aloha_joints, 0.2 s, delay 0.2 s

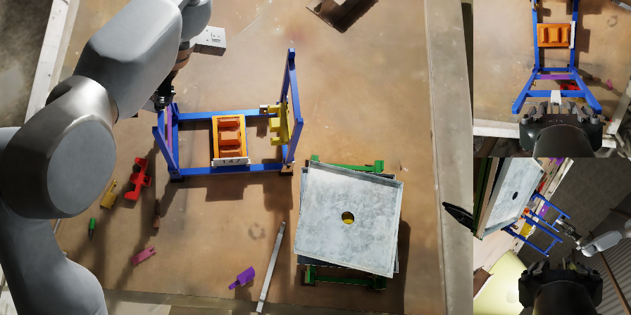R joints -6 1 -74 83 -68 9 80, 385 -351 263, 44 89 5, -53 22 82, 27. L joints -63 -80 133 -69 -63 29 71, 558 254 302, -4 26 -97, -99 -15 0, 41. Camera 156 56 1149, 32 3 -95, 8 -100 0
[-1.100, -1.400, 2.321, -1.212, -1.105, 0.509, 1.245, 0.41, -0.102, 0.017, -1.300, 1.447, -1.195, 0.159, 1.388, 0.26]

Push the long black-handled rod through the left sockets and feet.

[-1.130, -1.424, 2.320, -1.175, -1.098, 0.495, 1.306, 0.42, -0.102, 0.017, -1.300, 1.447, -1.195, 0.159, 1.388, 0.26]
